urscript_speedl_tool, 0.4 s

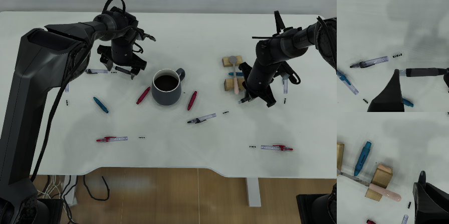R 245 775 410, 0 100 -1, 47 -1 -88, 10. L -141 774 500, -13 99 1, 94 13 -32, 70. Camera 826, 0 91 42, 100 0 0

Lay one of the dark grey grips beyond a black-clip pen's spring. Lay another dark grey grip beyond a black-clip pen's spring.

speedl(in_tool([-0.003, 0.002, 0.014, 0.00, 0.01, 0.24]), a=5) # right
rq_move(255) # right
speedl(in_tool([0.034, 0.030, 0.013, -0.15, 0.02, -0.34]), a=5) # left
rq_move(104) # left
